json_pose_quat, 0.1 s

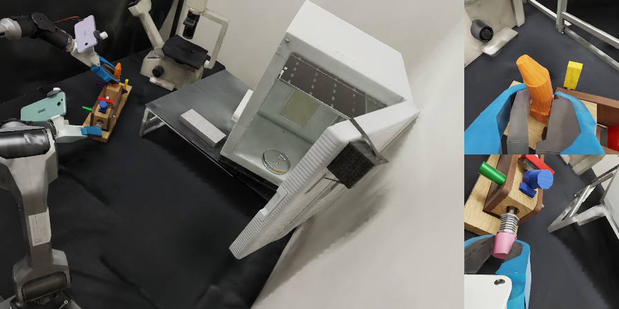R 415 32 61, 89 1 -46, 38 -59 71, 26. L 657 179 102, 68 -53 -51, -63 -78 -3, 22. Camera -174 -509 867, 74 13 -66, 47 -80 37
{"right": {"position": [0.415, 0.032, 0.061], "rotation": [0.230, 0.761, 0.390, 0.464], "gripper": 0.026}, "left": {"position": [0.657, 0.179, 0.102], "rotation": [0.153, 0.816, -0.295, 0.473], "gripper": 0.022}}

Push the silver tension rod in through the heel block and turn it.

{"right": {"position": [0.416, 0.032, 0.063], "rotation": [0.224, 0.762, 0.384, 0.471], "gripper": 0.009}, "left": {"gripper": 0.005}}
